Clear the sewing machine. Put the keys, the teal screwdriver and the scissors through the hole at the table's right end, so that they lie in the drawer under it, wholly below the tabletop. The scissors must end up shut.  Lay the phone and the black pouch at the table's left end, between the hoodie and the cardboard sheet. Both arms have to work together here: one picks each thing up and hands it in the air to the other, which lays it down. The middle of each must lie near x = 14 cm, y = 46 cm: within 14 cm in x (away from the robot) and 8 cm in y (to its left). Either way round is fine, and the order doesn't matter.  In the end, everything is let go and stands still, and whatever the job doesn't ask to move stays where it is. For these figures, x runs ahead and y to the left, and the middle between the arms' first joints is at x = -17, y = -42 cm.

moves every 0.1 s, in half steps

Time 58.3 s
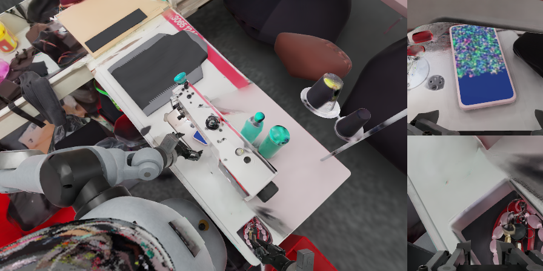C569 R550745243459580544591541510027e599606170 L496743337546574549574499433102e373669289

R496408492
R496440499
R497478501
hold
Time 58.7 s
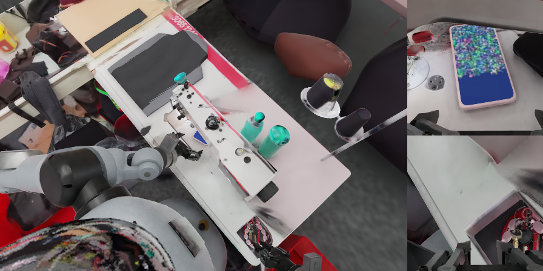C569 R549736243459580544591541510027e595599162 L496743337546574549574499433102e373669289

hold
hold
hold
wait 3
R490502512505490491500 L505500497500486500500
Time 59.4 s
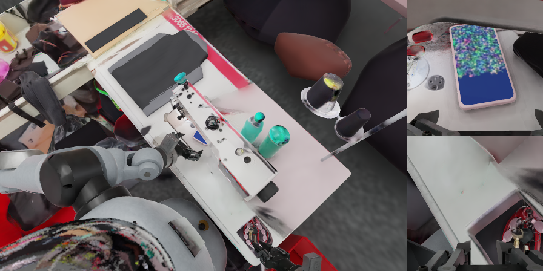C569 R549736243460580544591540511027e595599163 L496743338545574551575499434102e374670288

R481504521509480480500 L510500495500474500500
R470504528512474476500 L518506495498476499500e544558480
R466504527512474476500 L519512506498484499500e537542508
R469504526511474478500 L519518521500492500500
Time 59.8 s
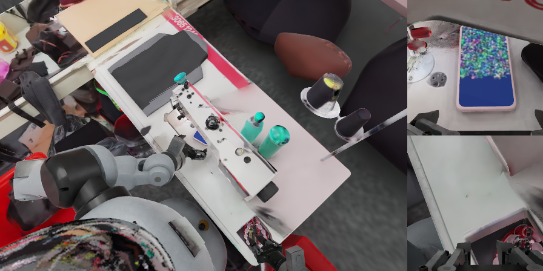C569 R545737248467583544593522529027e598599170 L499744338537574556584499446102e381679285

R467502525511474478500 L517524524
R466504529513474479500 L516526528e519512538
R459504529512474481500 L519526527e517508545
R451506537511480487506e516534549 L517524533
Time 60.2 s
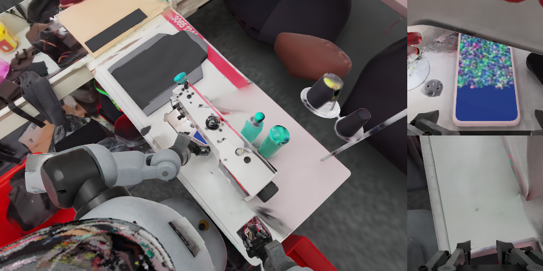C569 R539738254472584546589504546028e600602181 L503749344537574556584499446102e385683291

R440504544511482493506e515544551 L518526529
R433502546513486500516 L512518516
R435502544510490503513 L503508503e502494528
R442502538507494504510 L501502496e497488530
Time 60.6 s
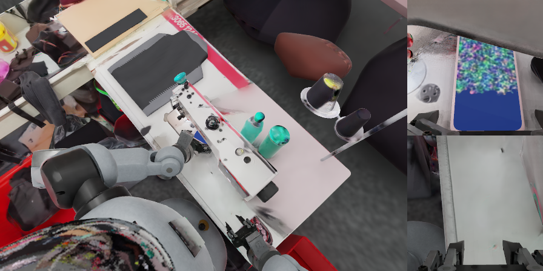C569 R527738263469581550584500554042e603610190 L505752347537574556585499447102e387684295

R467502525506496502500
R475504519503498503512
R476502524503498503512
R473502525506498502509
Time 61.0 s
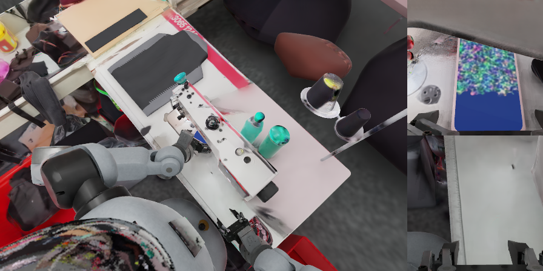C569 R521739267466579551583500555054e603615195 L505751347537574556584499446102e387683297

R477502520e501526511 Le499492523
R481502515503498503500e500522506 Le498490525
R485500514
R493502510
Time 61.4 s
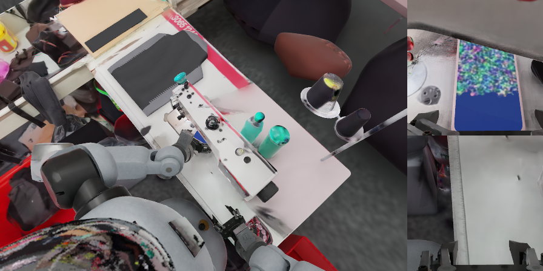C569 R518739269464577552583500556055e604618197 L505751347537574556584499446102e387682299

R493502510
R493502510502498501500
R493502510
R493502508 Le498492518
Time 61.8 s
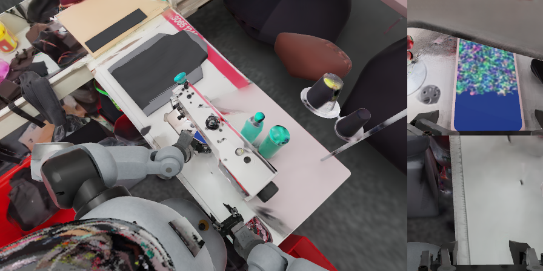C569 R516739271464577553582500557055e603619199 L505751347537574556584499446102e387682299

R494502506 Le500492519
R497502503
hold
hold
hold
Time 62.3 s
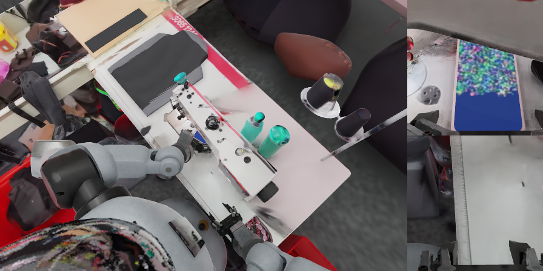C569 R515739271464577553582500557055e603620200 L505751347537574556584499446102e387681301

L500502500500500500460
L500500500500500500460
L500500500500500500463
L499500502500500500482
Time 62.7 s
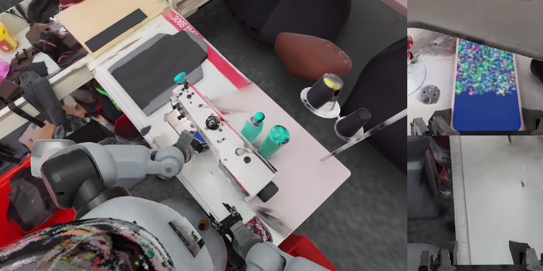C569 R515739271464577553582500557055e603620200 L505751347537574556584499446075e386680302

L499500502500500500482
L500500500500500500481
L479500481500510500490
L456500461500518500490
L449500454499518502490
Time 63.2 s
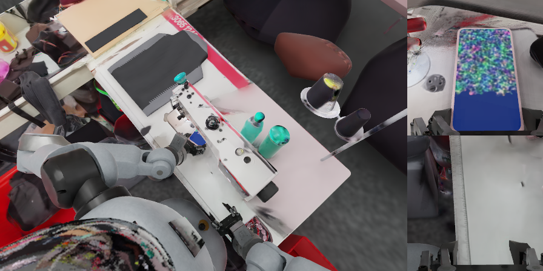C569 R516739271464577553582500557055e603620200 L499751342541574554580499440075e380672305

L451500455500524500490
L447500456500530500490
L449500469499534502490e458382547
L458500480499538502490e476384555
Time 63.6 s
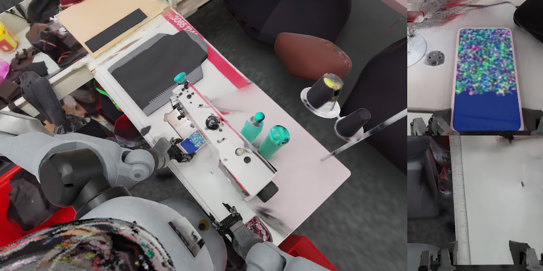C569 R516739271464577553582500557055e603620200 L490751335552574543565498424075e372651313

L463498492502538501490
L463500497502540501490
L467502498502540501490
L469502499501540503490
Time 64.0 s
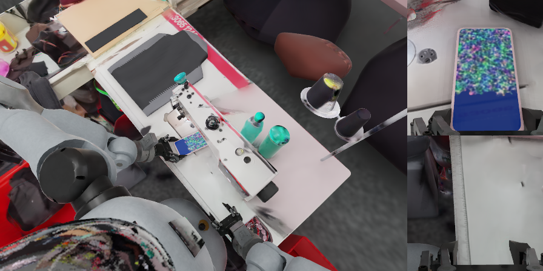C569 R516739271464577553582500557055e603620200 L484751333562574527541499409075e373630326

L472502497499540502490
L475502498500540500490e481468475
L475502505502538501490e471488459
L477504507502536501490
